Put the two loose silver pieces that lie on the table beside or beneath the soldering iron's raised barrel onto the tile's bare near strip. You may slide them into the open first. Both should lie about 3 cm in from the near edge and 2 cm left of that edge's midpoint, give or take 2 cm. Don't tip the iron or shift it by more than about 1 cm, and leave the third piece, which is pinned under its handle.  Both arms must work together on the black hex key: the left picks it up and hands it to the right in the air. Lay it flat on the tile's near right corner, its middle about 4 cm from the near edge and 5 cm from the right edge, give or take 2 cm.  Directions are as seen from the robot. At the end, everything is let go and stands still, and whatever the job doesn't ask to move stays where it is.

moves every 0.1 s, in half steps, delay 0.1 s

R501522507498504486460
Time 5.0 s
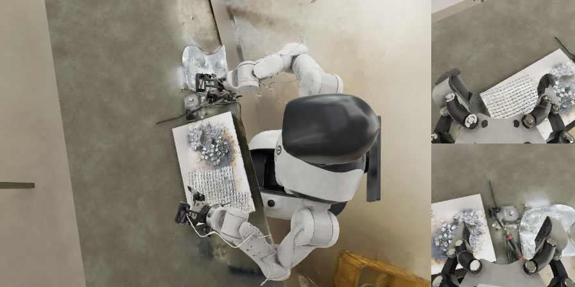C581 R481785351420560498497499600121e587785391 L466775234421556525528498596121e561788175

R504544515496510471460
R500548518496512469460e462464521
R500546518496510469460e465458525
R502548523498510468460
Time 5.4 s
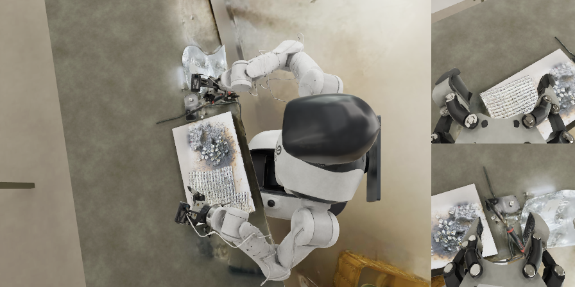C581 R483794354433574500503503600069e582781393 L466775234421556525528498596121e561788175

R501548521496512467472
R500548518495512466487e462438528
R501546525498512468500
R498544526499512470500
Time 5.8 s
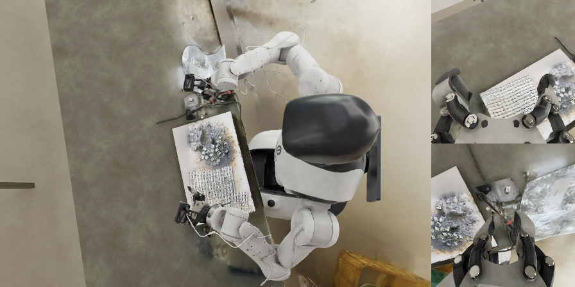C581 R484805357454589502512504599033e575772396 L466775234421556525528498596121e561788175

R502548523498510468500
R501548525496512467500
R501546525496512467500
R500550522496512467500
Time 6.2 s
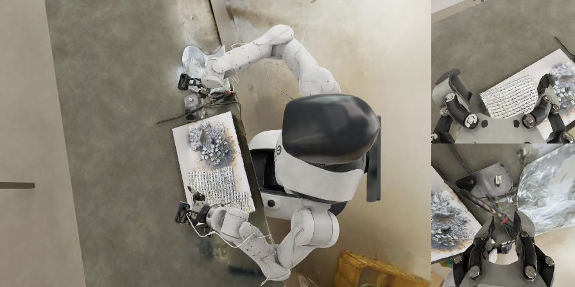C581 R485815361476597502521504598033e567764397 L466775234421556525528498596121e561788175

R499550520497510470500
R500532513500506482500
R500526509501504489500
R500530504498504490500e481486493
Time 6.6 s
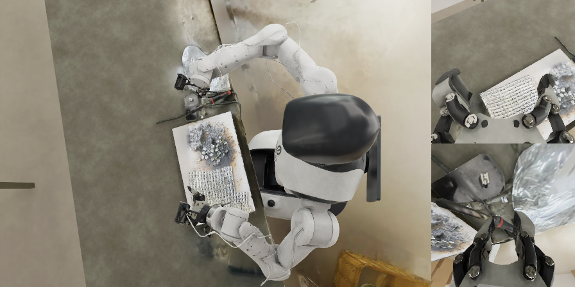C581 R485824364493600501527501596033e560759395 L466775234421556525528498596121e561788175

R500532504498504490500e481484493
R497524510502502492500
R500514504
R501512498
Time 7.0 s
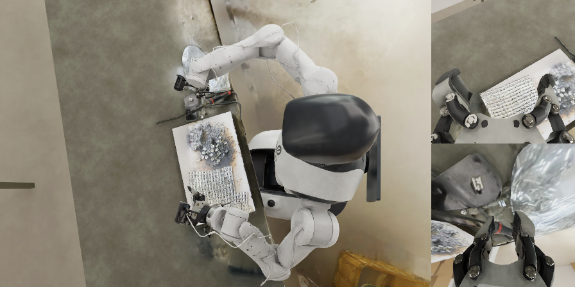C581 R485829365500600500529500596033e557757394 L466775234421556525528498596121e561788175

R501512498e495484502
R503516499e494480504
R499510506
R499512506
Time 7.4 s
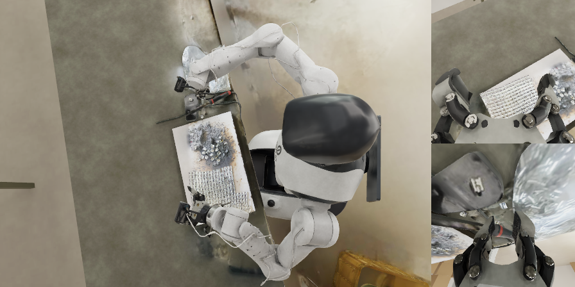C581 R485832365500600500528500596033e556756394 L466775234421556525528498596121e561788175

R499512502
R503510499
R503506499e496486503
Re496484503
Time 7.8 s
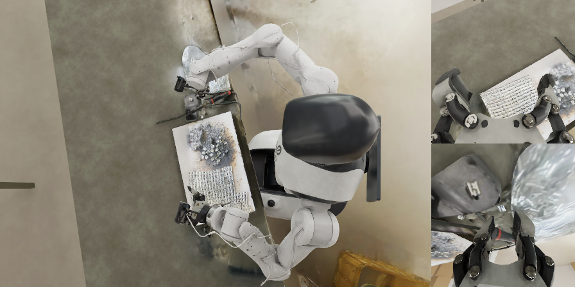C581 R485834364500600499529500596033e556756394 L466775234421556525528498596121e561788175

R498498504
hold
hold
hold
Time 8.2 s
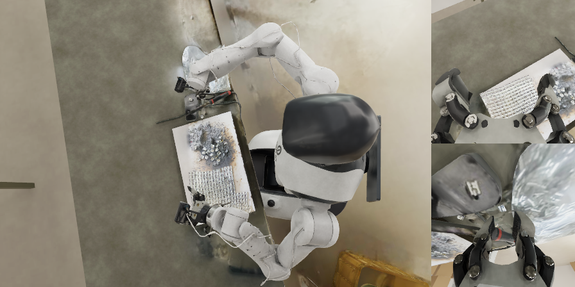C581 R485834365500600500529500596033e555754394 L466775234421556525528498596121e561788175

R499504502
R499510502
R502512501
R504514497
R503514499e496492500
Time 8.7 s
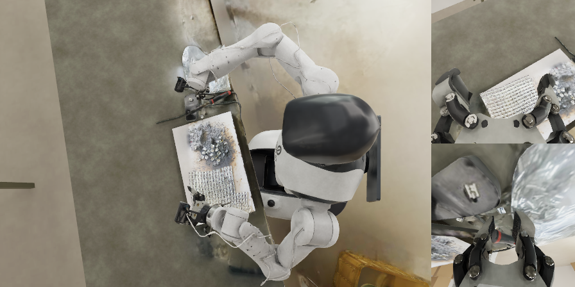C581 R485835365500600500529500596033e555754394 L466775234421556525528498596121e561788175

R503514499e496488500
R498510504
R499510502
R501510498
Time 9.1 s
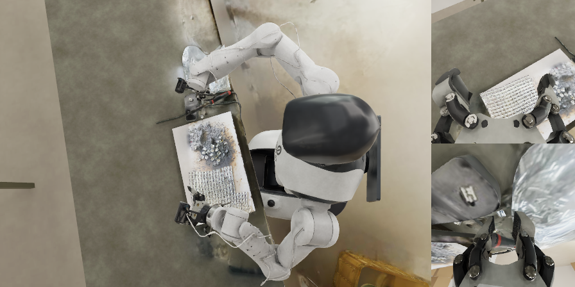C581 R485838365500600500529500596033e555753393 L466775234421556525528498596121e561788175

R503512499
R503510499
R503508499
R501506498e496490500
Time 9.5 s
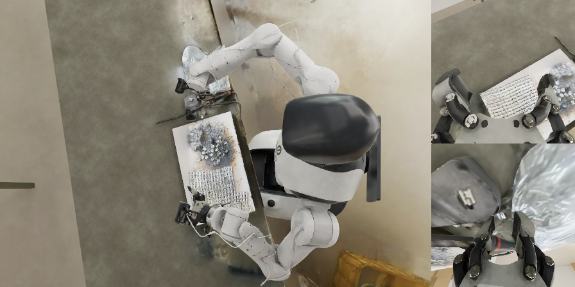C581 R485839365500600500529500596033e554754393 L466775234421556525528498596121e561788175

R501508498e496490500
R499504502
R500504500
R500504500
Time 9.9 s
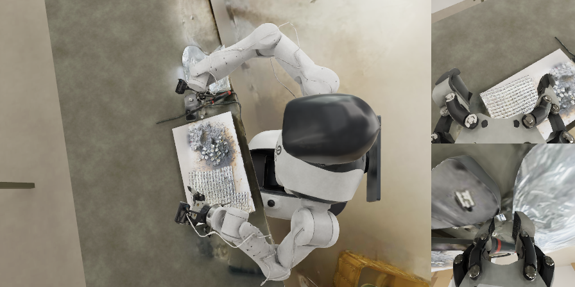C581 R485840365500600500529500596033e554753393 L466775234421556525528498596121e561788175

R500506500
R503508499
R503508499
R500500500
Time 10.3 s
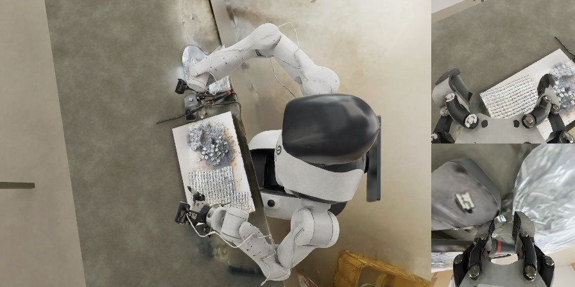C581 R485841365500600500529500596032e554753393 L466775234421556525528498596121e561788175

hold
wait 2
R503502499500500500495
R505502498500500500495
R505502498500500500494
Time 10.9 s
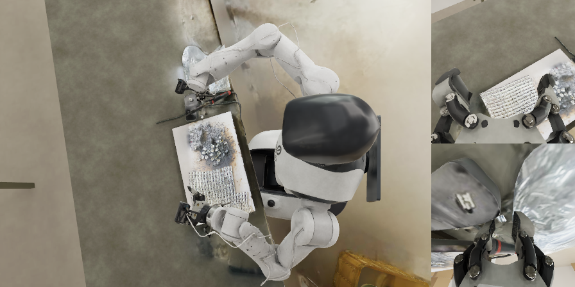C581 R485841365500600500529500596029e554753393 L466775234421556525528498596121e561788175

R504502500500500500494
R502502501500500500494
R502502501500500500494
R502502501500500500494
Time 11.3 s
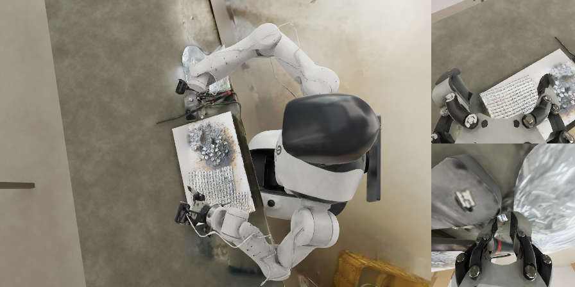C581 R485841365500600500529500596021e554753393 L466775234421556525528498596121e561788175

R502502501500500500494
R502502501500500500494
R502502501500500500494
R502502501500500500494
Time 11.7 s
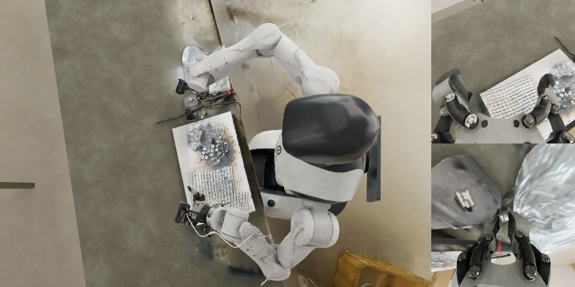C581 R485841365500600500529500596015e554753393 L466775234421556525528498596121e561788175

R500502500500500500495
R500502500500500500495
R500502500500500500507
R500498500
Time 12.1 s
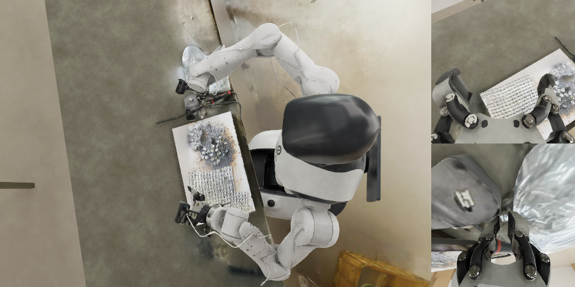C581 R485841365500600500529500596014e554753393 L466775234421556525528498596121e561788175

R500494500
R500488500
R500484500
R497480501500500500507
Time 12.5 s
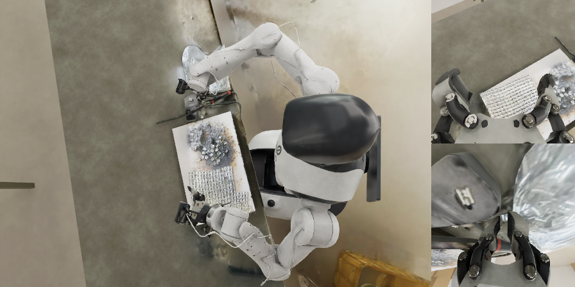C581 R486840365500600500528500596012e554753393 L466775234421556525528498596121e561788175

R497476501
R497484501502500501507
R497492501
R498496499500500500507
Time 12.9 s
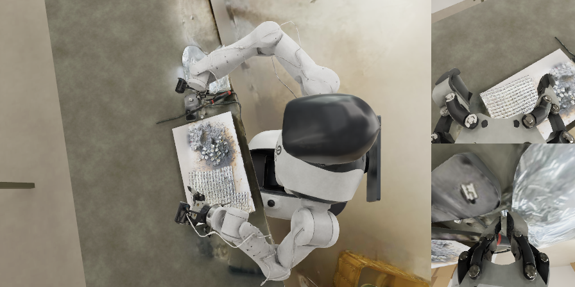C581 R486837365500600500528500596008e554751394 L466775234421556525528498596121e561788175

R497496501
R497496501500502500507
R498496499
R498496499499500502507
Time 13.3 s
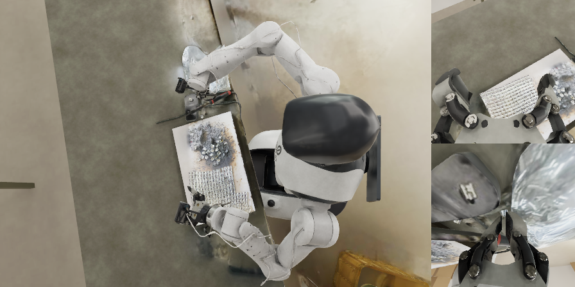C581 R486837365500600501529499596006e554751394 L466775234421556525528498596121e561788175

R498496499
R496496498500500500507e496490500
R496498498e495490497
R496496500500500500507
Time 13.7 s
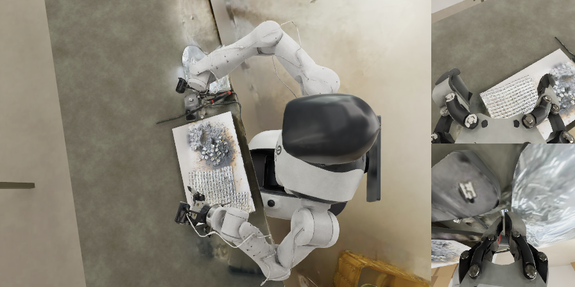C581 R486837365500600500529500596002e554751394 L466775234421556525528498596121e561788175

R497496501
R496496498499500502507
R496496498
R498496499500500500507
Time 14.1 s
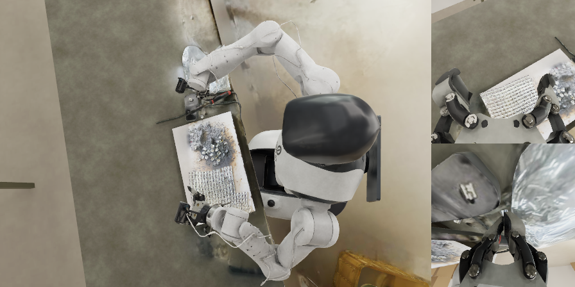C581 R486837365500600500529500596000e554750394 L466775234421556525528498596121e561788175

R498496499
R498496499
R496498500
R496498500
R498496499
hold
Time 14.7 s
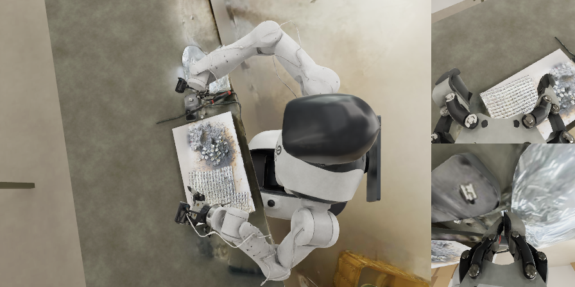C581 R485837365500600500529500596000e554750394 L466775234421556525528498596121e561788175

hold
hold
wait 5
R500478500501502503533
R500454500501504503533
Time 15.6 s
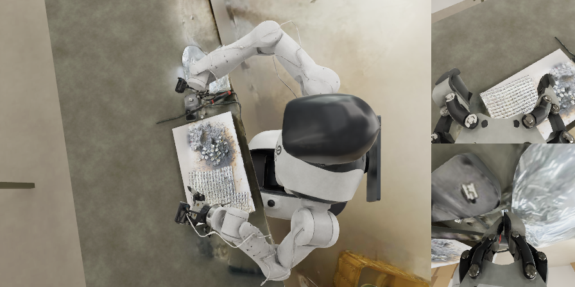C581 R486836365500600500529500596005e554750394 L466775234421556525528498596121e561788175

R499450506503514508522
R497458510505524512505
R502472510506528514500
R501480507506528514500
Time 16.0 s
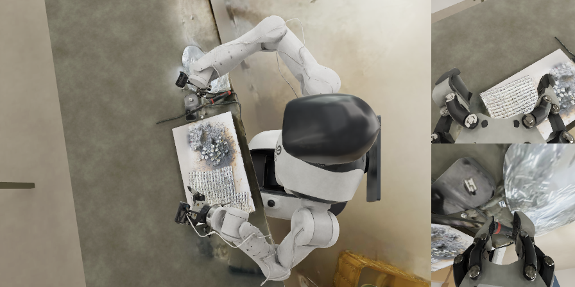C581 R486827367495600504542499591032e557746397 L466775234421556525528498596121e561788175

R506496505504528513500
R504498522513532515500e479366483
R505512530513528511500e482410482
R506524528510518507500e484448483
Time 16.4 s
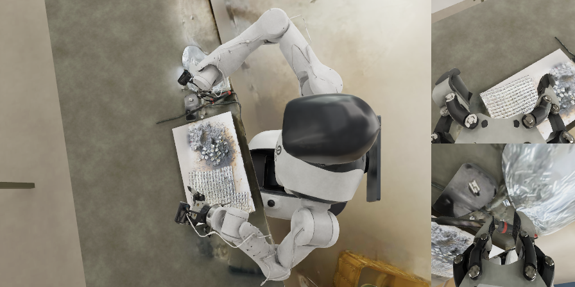C581 R486828365488599506555502583032e556734397 L466775234421556525528498596121e561788175

R505524516508506502500
R502522501
R500514496
R499512497e488484487
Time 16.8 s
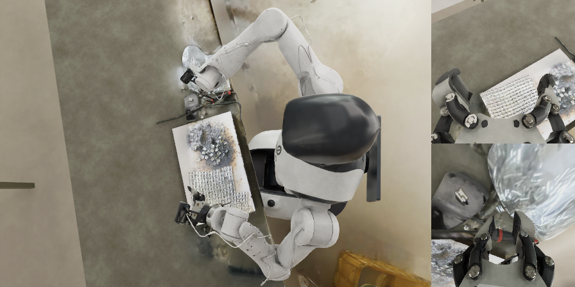C581 R487832368486598511560499580032e554729394 L466775234421556525528498596121e561788175

R497512496e486478484
R498510504
R497510501
R498512499
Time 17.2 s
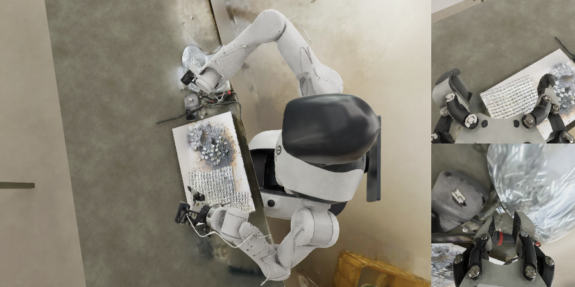C581 R487834367486598511560500580032e552726392 L466775234421556525528498596121e561788175

R499514497e484482483
R499508497e486480484
R497498505
R496498503
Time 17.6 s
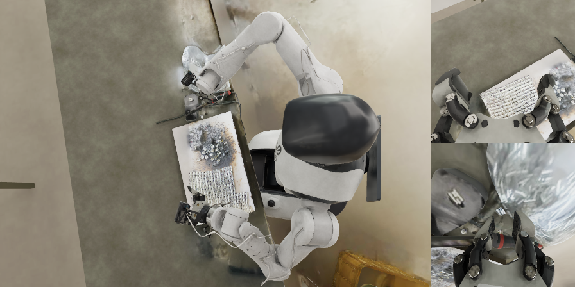C581 R488836366487599510560500580032e550725390 L466775234421556525528498596121e561788175

hold
hold
R497502501497488496495
R496502500495476493495
R496502504496472489500
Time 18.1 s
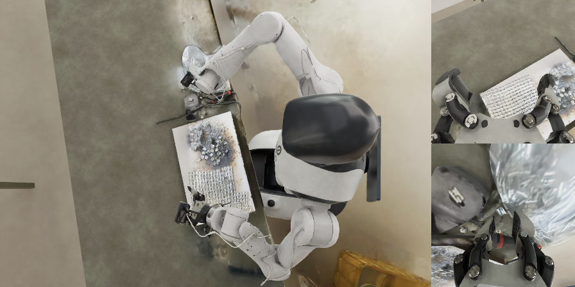C581 R487837366489599507552500585028e549724389 L466775234421556525528498596121e561788175

R496502504498470490500
R494502504498470490500
R496502503496472489500
R494502504496472491500
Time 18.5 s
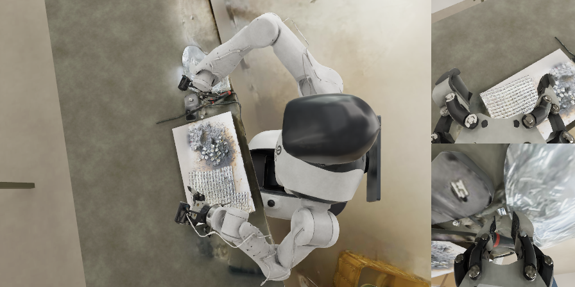C581 R487837366495600502535500594028e546722385 L466775234421556525528498596121e561788175

R496504503496472489500
R498504504499484493500
R499502502
hold
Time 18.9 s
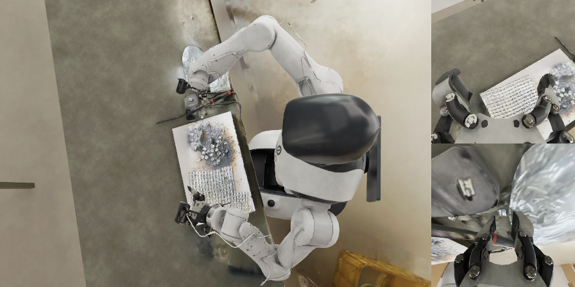C581 R486837366500600500521500598028e543722382 L466775234421556525528498596121e561788175

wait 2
R502508501
R502512501
R500510500
R498506499
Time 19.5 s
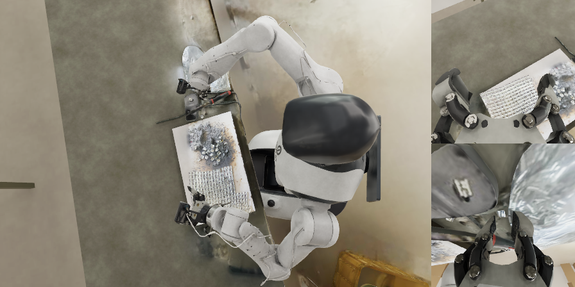C581 R487838367500600500521500598028e543722382 L466775234421556525528498596121e561788175

R498508499
R498508499
R498506499
R498504499
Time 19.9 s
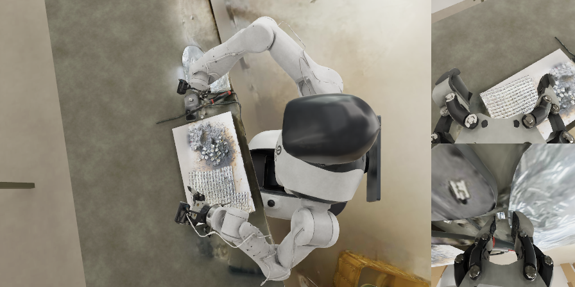C581 R487840367501600500521500598028e542723382 L466775234421556525528498596121e561788175

R498506499
R498506499
R496506498
R496506498
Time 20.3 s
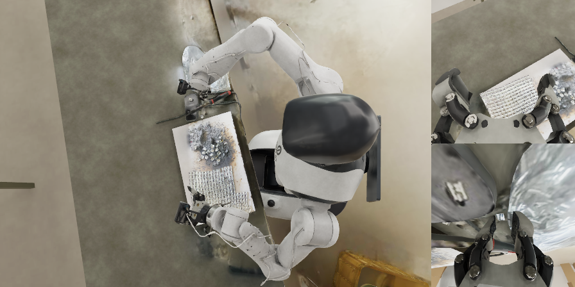C581 R487841367500600500521500598028e542724382 L466775234421556525528498596121e561788175

R499506497
R500500500
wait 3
R500502500500500500495
R500504500500500500495
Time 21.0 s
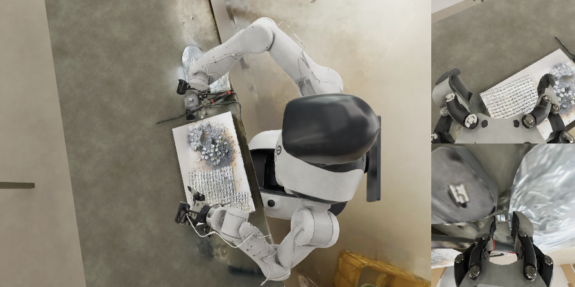C581 R486841367500600500520500598027e542724382 L466775234421556525528498596121e561788175

R500504500500500500494
R500504500500500500494
R502504501500500500494
R502504501500500500494
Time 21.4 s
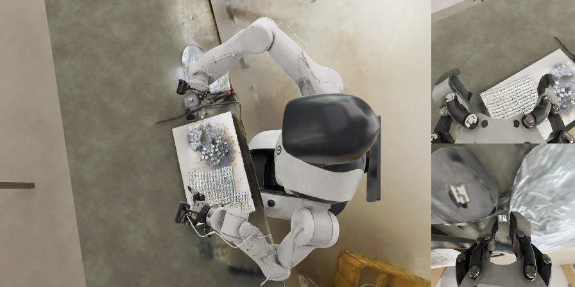C581 R486841367500600500520500598019e542724382 L466775234421556525528498596121e561788175

R502504501500500500494
R502504501500500500494
R502504501500500500495
R502502501500500500495
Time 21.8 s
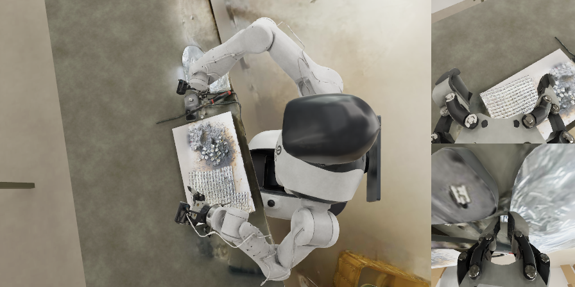C581 R486841367500600500520501598012e542724382 L466775234421556525528498596121e561788175

R502502501501500498495
R502502501501500498495
R502502501500500500507
hold
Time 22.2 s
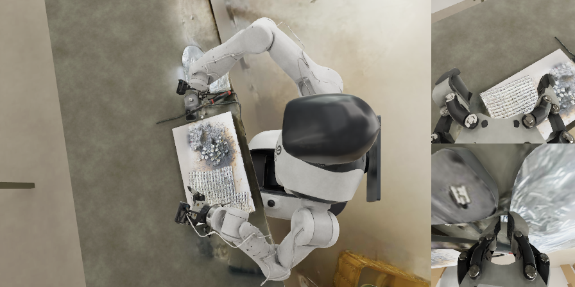C581 R486841367500600500520500598011e542724382 L466775234421556525528498596121e561788175

hold
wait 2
R502498501 L509512473498500495500
R502496501 L518524446497498487500
R502496501 L513518457497496492500e524468452
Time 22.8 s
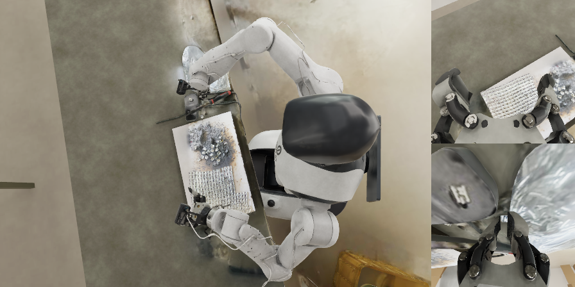C581 R486841367500600499520501598011e542724382 L468777229423559524528497596121e563786172

R500490500 L513518457497498492500e526456444
R500484500 L520526443493498487500
R497486501 L512518454496496491500
R497482501 L513520455498498490500e530464463
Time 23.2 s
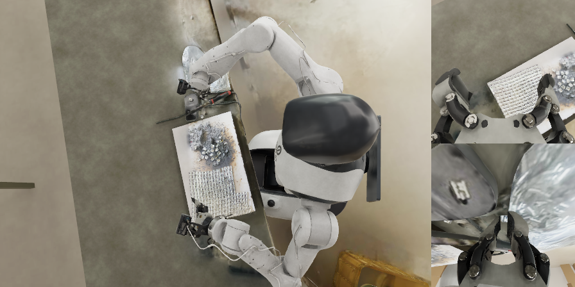C581 R487839367500600500520500598011e542723382 L470780222426564522527497596121e569781165

R497476501 L520526443497498487500e539454453
R496480500 L512518450493496492500
R496466500 L513520455496498491500
R498446499 L521524445497498487500
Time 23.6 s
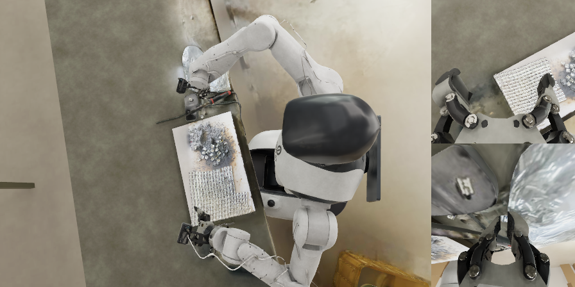C581 R487836367500600500520500598011e544721383 L474784213430569520526497597121e575775159

R494456499 L513518455498496490500e528460471
R499454488501498503500 L514518462497498492500e527454469
R509442478500494500500 L521524450495498488500
R502440479500492500500e521476511 L520522456496496489500
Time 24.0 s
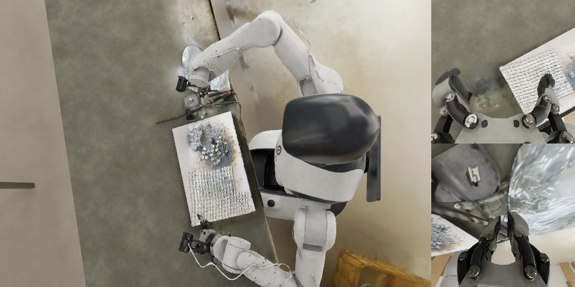C581 R488827365501600500519500598011e546716383 L477788204435574519525497597121e580770155

R510466462501488503500e513488509 L519518462497496492500e526478488
R521486437499482502500 L523520462498498490500e530472486
R526490426498478499500 L524522456496498489500
R512492454499486502500 L516514472497498492500
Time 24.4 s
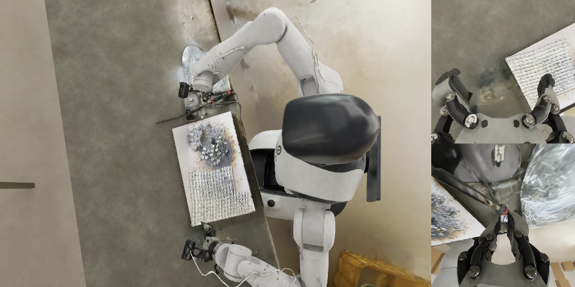C581 R491822357501600500509500600011e548712384 L481791197440578517523497597121e586767153

R513494455499486502500 L519514476499498493500e520480492
R520496443499480502500 L524516470497500492500e527476491
R525496428499476502500e489502490 L529520461496498489500
R514496453500486500500e495506497 L520514474497498492500
